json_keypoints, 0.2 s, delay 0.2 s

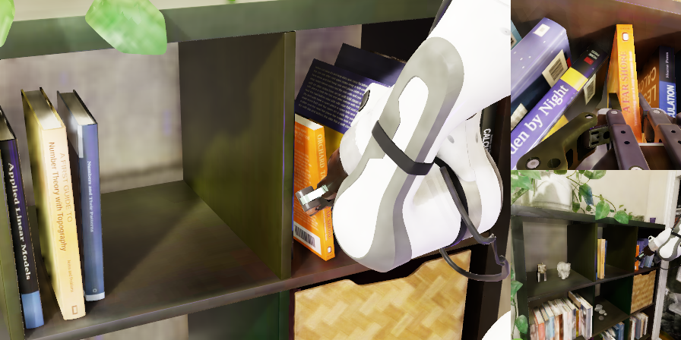R 651 -144 84, 76 -3 -65, -9 98 -15, 18. Camera -198 371 532, 83 -41 -37, -44 -90 0
{"arm": {"points": [560.7, -140.7, 162.7, 653.2, -162.8, 87.1, 649.7, -125.6, 81.4]}}

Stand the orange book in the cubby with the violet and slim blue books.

{"arm": {"points": [560.5, -140.4, 161.1, 653.0, -169.9, 86.0, 648.4, -119.0, 78.2]}}
